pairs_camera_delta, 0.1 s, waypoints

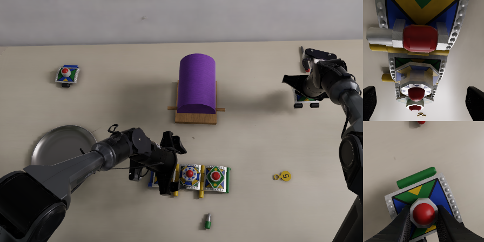R 375 -87 907, 17 10 98, 93 31 -20, 26. L -2 131 826, 52 38 76, 3 -90 43, 94. Camera 872, -3 -43 -90

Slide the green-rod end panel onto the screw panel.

R: position x=-3 y=+0 z=-4 rotation rx=-0.2 ry=-0.6 rz=-0.1 grip=-26 | L: position x=+0 y=+0 z=+0 rotation rx=+0.2 ry=+0.0 rz=+0.1 grip=+1
